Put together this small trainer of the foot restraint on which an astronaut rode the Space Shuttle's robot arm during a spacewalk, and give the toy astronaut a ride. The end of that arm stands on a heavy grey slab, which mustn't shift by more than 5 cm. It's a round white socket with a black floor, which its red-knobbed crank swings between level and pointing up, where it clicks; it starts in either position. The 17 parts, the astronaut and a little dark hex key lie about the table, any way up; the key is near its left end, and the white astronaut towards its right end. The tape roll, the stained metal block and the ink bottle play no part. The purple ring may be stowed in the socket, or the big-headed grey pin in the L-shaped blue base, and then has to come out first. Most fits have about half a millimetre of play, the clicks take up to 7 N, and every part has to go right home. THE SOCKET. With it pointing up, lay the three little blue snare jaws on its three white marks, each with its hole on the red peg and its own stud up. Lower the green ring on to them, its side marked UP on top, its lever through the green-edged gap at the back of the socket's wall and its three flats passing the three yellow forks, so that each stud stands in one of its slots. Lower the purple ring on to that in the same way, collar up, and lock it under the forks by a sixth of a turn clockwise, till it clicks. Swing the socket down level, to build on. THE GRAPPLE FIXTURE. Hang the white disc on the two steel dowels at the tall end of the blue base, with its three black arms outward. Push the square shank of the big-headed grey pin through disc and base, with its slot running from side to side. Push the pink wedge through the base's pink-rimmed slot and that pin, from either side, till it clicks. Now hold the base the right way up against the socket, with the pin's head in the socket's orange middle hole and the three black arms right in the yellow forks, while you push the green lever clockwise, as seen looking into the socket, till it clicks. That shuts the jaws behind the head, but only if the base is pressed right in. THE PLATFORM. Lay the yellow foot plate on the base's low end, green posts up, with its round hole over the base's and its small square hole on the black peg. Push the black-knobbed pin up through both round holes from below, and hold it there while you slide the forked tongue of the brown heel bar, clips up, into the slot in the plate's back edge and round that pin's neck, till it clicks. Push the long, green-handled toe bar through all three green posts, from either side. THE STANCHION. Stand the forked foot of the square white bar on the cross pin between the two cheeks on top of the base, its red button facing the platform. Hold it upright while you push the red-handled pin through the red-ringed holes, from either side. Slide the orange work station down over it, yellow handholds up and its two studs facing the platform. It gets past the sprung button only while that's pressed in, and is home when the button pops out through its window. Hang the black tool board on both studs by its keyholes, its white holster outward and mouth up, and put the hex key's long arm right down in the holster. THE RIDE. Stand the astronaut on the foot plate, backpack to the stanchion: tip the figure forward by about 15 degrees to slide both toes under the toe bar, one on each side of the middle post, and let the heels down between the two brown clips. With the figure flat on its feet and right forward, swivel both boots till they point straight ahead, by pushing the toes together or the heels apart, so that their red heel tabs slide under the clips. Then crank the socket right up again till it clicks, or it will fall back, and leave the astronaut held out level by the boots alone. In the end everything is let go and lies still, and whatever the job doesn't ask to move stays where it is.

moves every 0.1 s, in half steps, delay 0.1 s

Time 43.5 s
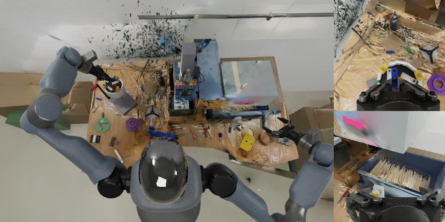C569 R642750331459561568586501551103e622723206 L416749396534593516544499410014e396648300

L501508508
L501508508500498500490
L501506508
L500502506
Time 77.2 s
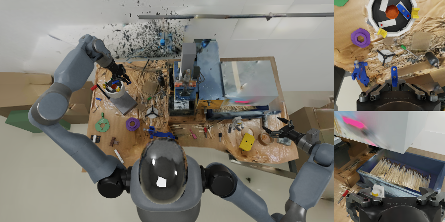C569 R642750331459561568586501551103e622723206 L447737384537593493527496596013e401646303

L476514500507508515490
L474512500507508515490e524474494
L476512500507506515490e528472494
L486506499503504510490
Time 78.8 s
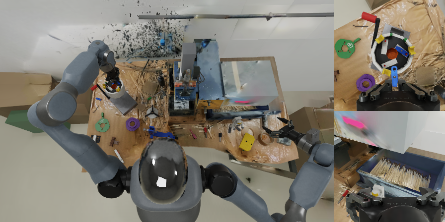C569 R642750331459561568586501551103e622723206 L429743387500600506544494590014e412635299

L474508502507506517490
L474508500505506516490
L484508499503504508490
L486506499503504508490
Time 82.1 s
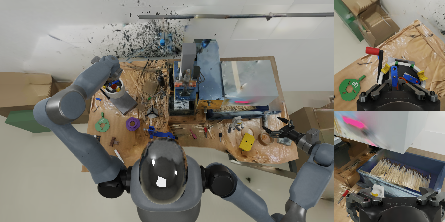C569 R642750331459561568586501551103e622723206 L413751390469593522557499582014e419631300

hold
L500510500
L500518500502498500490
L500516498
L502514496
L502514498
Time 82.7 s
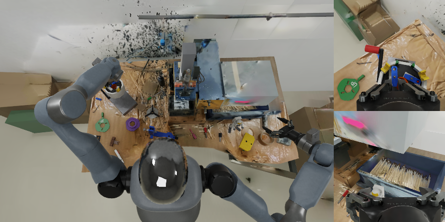C569 R642750331459561568586501551103e622723206 L413754390469592522556499583014e419632301

L502516498
L500514500
L500512500
L500512500
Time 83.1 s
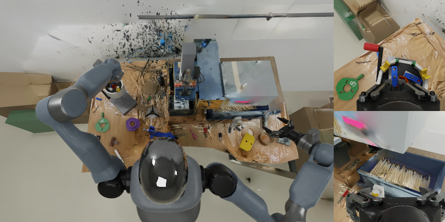C569 R642750331459561568586501551103e622723206 L413757390469592522556499583014e419633302

L500512500
L500510500
L500510500
L500510500
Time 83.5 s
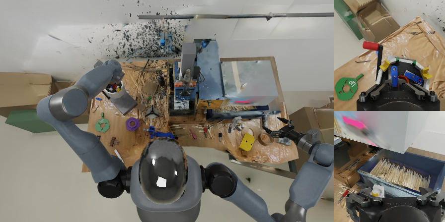C569 R642750331459561568586501551103e622723206 L413759390469592522556499583014e420634303

L500508498e510498503
L496506500e508498501
L496506500
L494506500
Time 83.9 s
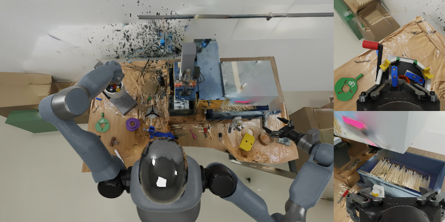C569 R642750331459561568586501551103e622723206 L413761389469592522556499583014e420634304

L496504500
L494504500
L494504500
L492504499
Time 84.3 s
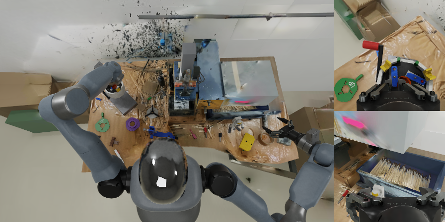C569 R642750331459561568586501551103e622723206 L411762389469592522556499583014e420634304

L494502500
hold
hold
hold
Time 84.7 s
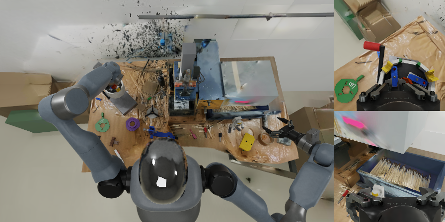C569 R642750331459561568586501551103e622723206 L411762389469592522556499583014e419635304

hold
L500502500502498500490
L500506500
L502510496
L500510498
L500508498
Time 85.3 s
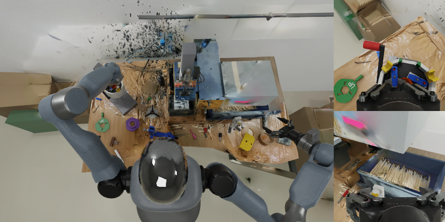C569 R642750331459561568586501551103e622723206 L411763389469592523555498583014e419635305

L500506500
hold
L500504500
hold
L500500500
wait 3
L500500500500500500514
L500500500500500500506
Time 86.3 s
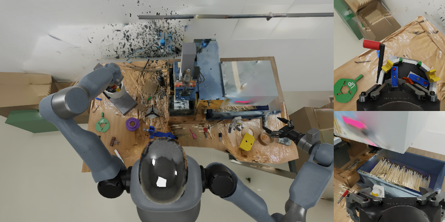C569 R642750331459561568586501551103e622723206 L411764389469592523555498583014e419635305

hold
hold
hold
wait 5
L499460486500494498500
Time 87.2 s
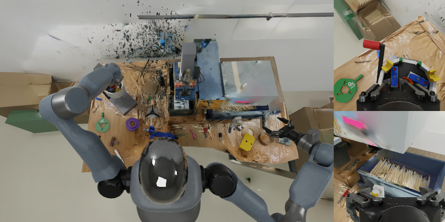C569 R642750331459561568586501551103e622723206 L411764389469592523555498583020e419635304

L498420472502490496500
L499434484504492498500
L502478496
L502502494
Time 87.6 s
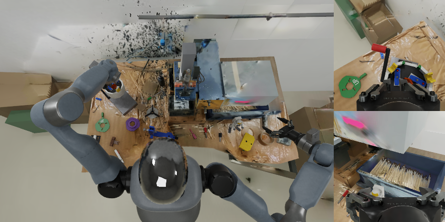C569 R642750331459561568586501551103e622723206 L410754386469593522551496586020e418630298

hold
hold
L490494495500496498540
L479490490500492496540
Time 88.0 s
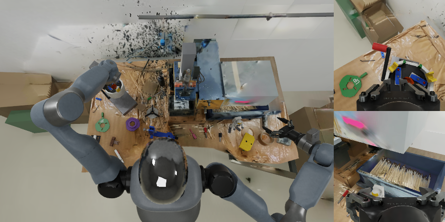C569 R642750331459561568586501551103e622723206 L410754386470593522551496586024e418630298

L473486490502488496530
L475486492502488496511
L475486492502488496500
L473484492502488496500
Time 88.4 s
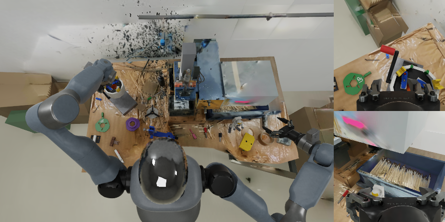C569 R642750331459561568586501551103e622723206 L406752383471594519544495590058e415630295

L482488495502492498500
L482490497504490496500
L477492494504488496500
L469490492502486496500
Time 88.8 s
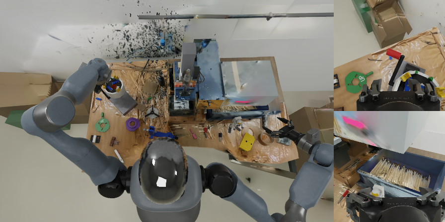C569 R642750331459561568586501551103e622723206 L401750381472594518536493593058e412630292

L471490492502486494500
L471490494504484494500
L471492494504484494500
L471494494504484494500
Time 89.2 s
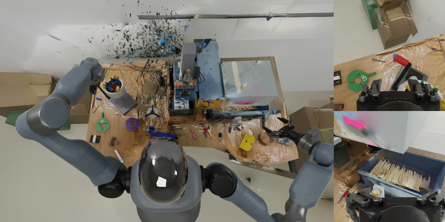C569 R642750331459561568586501551103e622723206 L396749379474595516525490596058e408631290

L469494494504482496500
L469494494502482496500
L480494496502488496500
L478496498504488496500
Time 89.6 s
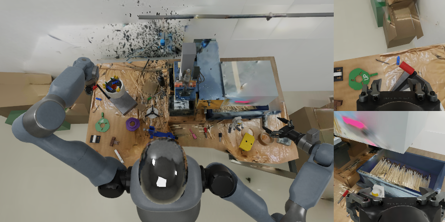C569 R642750331459561568586501551103e622723206 L390749378476596515514489598058e405632288

L476498496504484494500
L470500496503480492500
L472498496502482494500
L472500498504482494500e492504499
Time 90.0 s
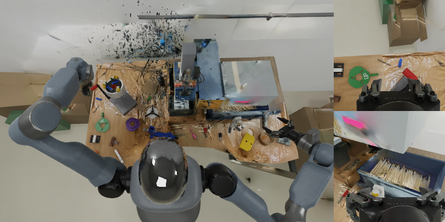C569 R642750331459561568586501551103e622723206 L385749377479597513501487599058e402633287

L472504498504480494500
L468508496504478494500
L478506498502484494500
L478508498502484494500
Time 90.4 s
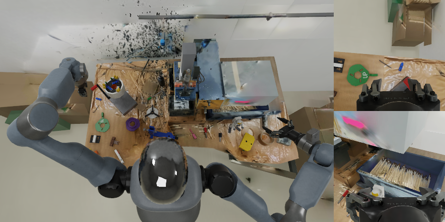C569 R642750331459561568586501551103e622723206 L380751376482598512487485598058e400635287

L476512502503480492500
L472516500503476492500
L480510500502486496500
L484510503502486496500
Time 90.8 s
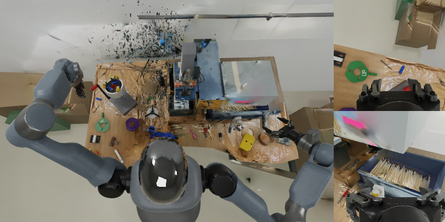C569 R642750331459561568586501551103e622723206 L376753376485598512474485595058e397638287

L482516503503480492500
L478522504503478492500
L484512505502486496500
L486514505502486496500
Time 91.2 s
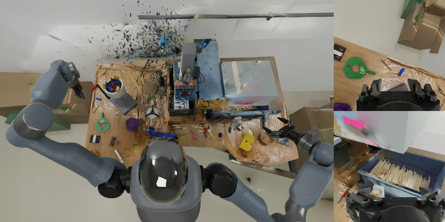C569 R642750331459561568586501551103e622723206 L373756376488599511462485591058e394640288

L487518507504482494500
L485526507503480492500
L488518507502484494500
L489518509502484496500
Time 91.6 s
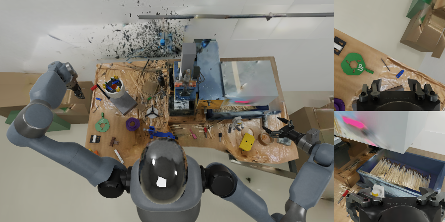C569 R642750331459561568586501551103e622723206 L371760376491599511450486585058e392644289

L491522511504484494500
L491528509504482494500
L489524509504482494500
L493522513504484494500
